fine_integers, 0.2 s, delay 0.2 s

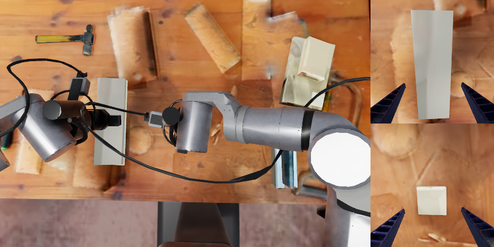R 347 43 61, 3 21 -98, 99 -17 0, 102. L 364 292 119, 21 -1 -98, -1 -100 1, 103. Camera 291 5 833, 8 4 -100, 1 -100 -4
34681,4295,6099,-22920,-19295,-2400,10237,36384,29216,11910,31105,-83,3239,10288

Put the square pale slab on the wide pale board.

34523,4317,3206,-22868,-19386,-2453,9002,36390,29213,11913,31108,-83,3223,10337
